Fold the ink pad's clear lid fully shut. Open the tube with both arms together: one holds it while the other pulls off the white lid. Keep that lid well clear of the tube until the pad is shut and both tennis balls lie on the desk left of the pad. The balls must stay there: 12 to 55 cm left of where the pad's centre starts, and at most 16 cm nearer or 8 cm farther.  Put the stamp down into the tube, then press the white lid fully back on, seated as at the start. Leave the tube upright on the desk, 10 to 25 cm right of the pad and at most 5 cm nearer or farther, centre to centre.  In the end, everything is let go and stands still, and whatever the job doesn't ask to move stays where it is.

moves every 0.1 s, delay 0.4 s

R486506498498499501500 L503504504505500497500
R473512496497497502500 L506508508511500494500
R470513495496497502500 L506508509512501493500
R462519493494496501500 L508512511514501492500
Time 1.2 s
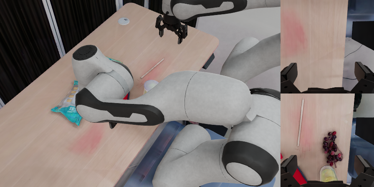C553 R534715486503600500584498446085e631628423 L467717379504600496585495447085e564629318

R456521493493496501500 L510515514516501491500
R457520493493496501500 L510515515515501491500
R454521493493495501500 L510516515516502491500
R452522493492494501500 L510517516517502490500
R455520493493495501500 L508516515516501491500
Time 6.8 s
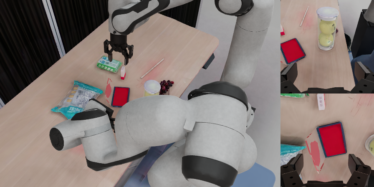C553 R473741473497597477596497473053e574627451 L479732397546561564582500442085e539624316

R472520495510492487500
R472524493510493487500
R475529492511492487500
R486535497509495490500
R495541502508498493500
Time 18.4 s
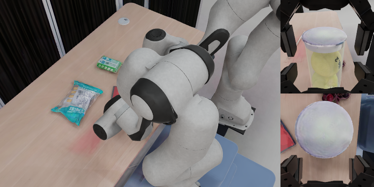C553 R508748434492600498582505443084e612622435 L508754435551540576581505442085e520623350

L500496499
L500496499
L500496499
L500496499
L500496499
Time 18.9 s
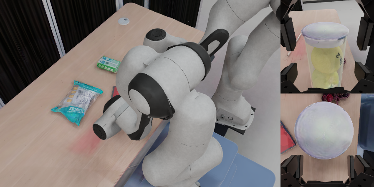C553 R508748435492600498581505442084e612622435 L507755435551541576581505442085e519624353

L500496499
L501496499
L502497499
L502499498
L502500498
L502501498
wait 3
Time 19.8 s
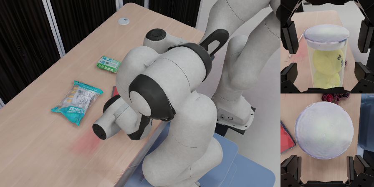C553 R508748435492600498581505442084e612622435 L507754435551540576582506442085e519624352

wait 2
R505499507 L506506511
R509500513 L513512521
R513500520 L518517528
R517501524 L521523530
R519501525 L518527528498502502500
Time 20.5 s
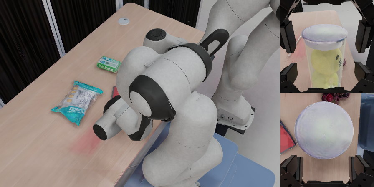C553 R508748435492600498581505442084e612622435 L508754436550539577582505443085e520624353

R519501525 L514529527498502502500
R515500517 L507525520498502503500
R511500510 L502521514498502503500
R508500505 L499517508498502503500
R506500503 L498514506499502502500
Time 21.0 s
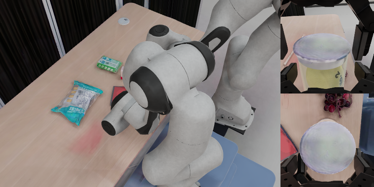C553 R512748443492600498581505442084e615622435 L516756444550538578583504444085e521625357

R505500503 L498512505
R505501503 L498512505
R505501502501499499460 L499511505499501502460
R504500502501499500460 L500509504499501501460
R502500501501499500460 L500506503499501501460
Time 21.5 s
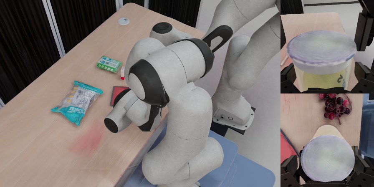C553 R513748444491600498581506442084e617623435 L516758446551539577583505444085e520626362

R501500501501499500460 L501504500499501500460
R500500500501499500460 L501504499499501500460
R500500499501499500460 L500504498499500500460
L500504498
L500504498
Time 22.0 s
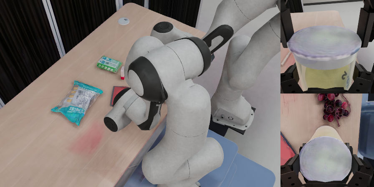C553 R515748445492600497581505442072e618623435 L516760448551539577582506443072e520627364

L500504498
L500504498
R500490499 L501496498
R501480499 L501488498
R503459500 L502476498
R503439499 L502465498
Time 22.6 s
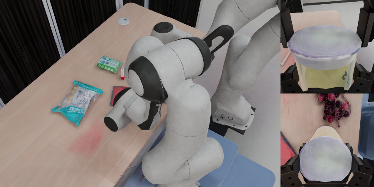C553 R515748445492600498582506443072e620623435 L516760448551539577582506443072e520627364

R502429498 L500463496
R500425495 L496467493497499502490
R499425493499501503490 L494476490496499503490
R498440492498501503490 L493492488494498503490
R497440491498501502490 L491501487493498503490
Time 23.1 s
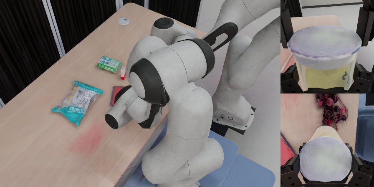C553 R517740447494600499582504443072e625625434 L518752450553536577581506442072e522625359

R497437491498501502490 L490508486491498503490
R497430492498501502490 L489511486490498504490
R496425491498501503490 L487514485490497504490
R496426491498501504490 L487516485490497504490
R498444494498502503490 L497501490495500500490
